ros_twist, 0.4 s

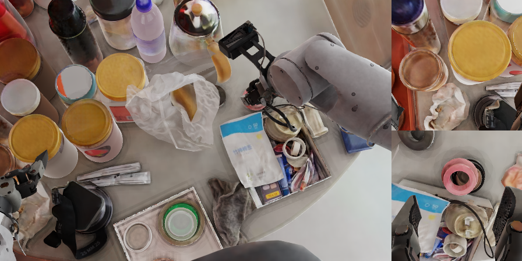R 474 -245 105, 28 10 -96, 34 -94 0, 81. L 456 235 208, 79 -13 -59, -15 -99 0, 121. Camera 190 -16 1019, 25 -8 -96, -31 -95 0

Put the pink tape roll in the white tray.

right_twist: {linear: {x: 0.007, y: 0.000, z: -0.055}, angular: {x: 0.00, y: -0.01, z: 0.00}}
right_gripper: {position: 0.082}
left_twist: {linear: {x: 0.000, y: 0.000, z: 0.000}, angular: {x: 0.00, y: 0.00, z: 0.00}}
left_gripper: {position: 0.121}
